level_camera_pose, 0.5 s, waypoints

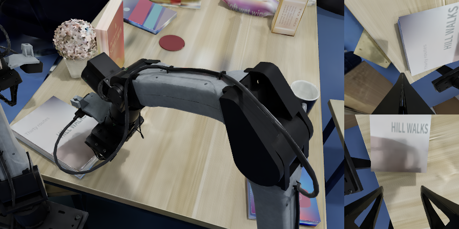R -94 615 451, -27 95 15, 49 0 87, 78. L -351 617 569, 15 98 -9, 69 -17 -70, 0. Camera 696, 6 75 66, 100 -8 0
R477654363473595515549500587078 L412654392515598491569483430000

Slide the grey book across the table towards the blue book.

R476658363474595516552500585078 L413659395515598490569482430000
